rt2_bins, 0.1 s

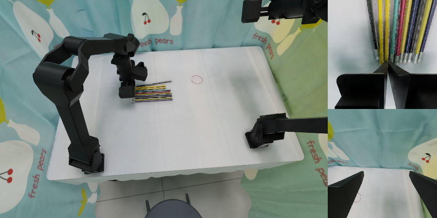R 350 -314 303, 79 -2 -62, -2 -100 0, 86. L 310 164 19, -4 2 -100, -100 6 4, 0. Camera -125 73 634, 45 -7 -89, -15 -99 0

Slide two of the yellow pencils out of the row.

0 128 128 128 128 128 128 0 130 131 129 128 128 128 255
